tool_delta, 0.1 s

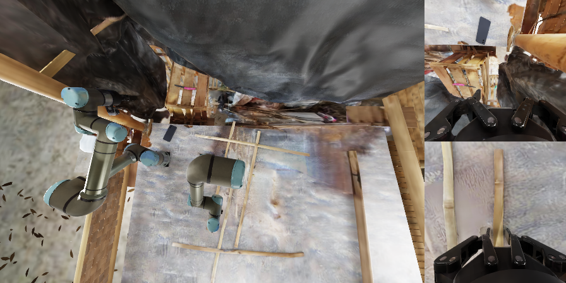R -14 1082 -383, 0 100 0, -96 0 28, 40. L -540 683 387, 3 88 48, -100 0 5, 88. Camera 1103, -3 99 15, 100 3 0

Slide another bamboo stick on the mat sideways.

R500500502500500500499
